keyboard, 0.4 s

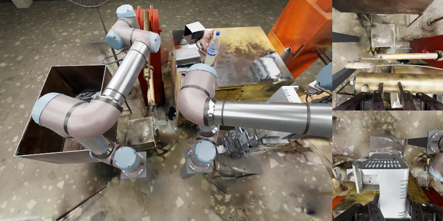R 557 537 295, 2 95 32, -100 3 0, 50. L -127 637 694, 17 98 2, -8 0 100, 30. Camera 1013, 0 87 50, 100 0 0

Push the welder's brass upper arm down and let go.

R> x41 L> f5
